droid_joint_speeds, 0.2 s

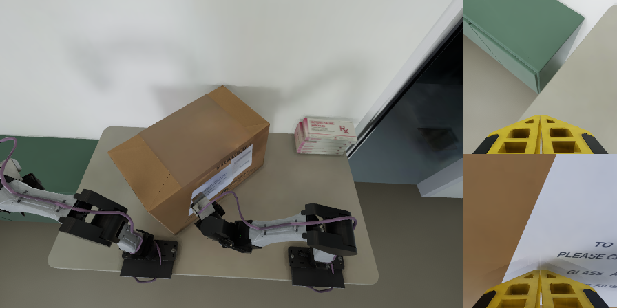R joints 86 99 51 23 40 11, 140 131 159, 70 64 -33, 70 -71 10, 0. L joints 80 85 83 -55 26 32, 136 655 261, 51 41 -75, 64 -77 1, 0. Camera -128 6 938, 53 2 -85, 4 -100 1

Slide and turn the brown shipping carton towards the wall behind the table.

[-0.01, 0.28, 0.26, -0.13, 0.06, 0.00, 1.00, 0.00, 0.00, 0.00, 0.00, 0.00, 0.00, 1.00]
